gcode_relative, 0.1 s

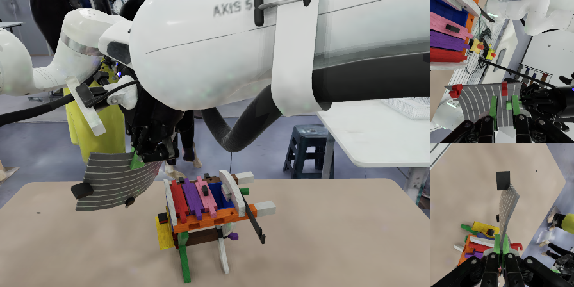R 354 114 324, 23 43 -87, 69 56 46, 4. L 483 102 337, -79 -44 -42, -23 -43 88, 21. Camera -90 -28 567, 90 3 -44, 3 -100 -2

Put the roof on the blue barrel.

T1 G91 G1 X3.5 Y-7.7 Z4.3 A0.1 B-2.9 C-1.7 S0.5
T2 G91 G1 X-0.1 Y0.1 Z0.4 A0.0 B0.0 C0.0 S20.0
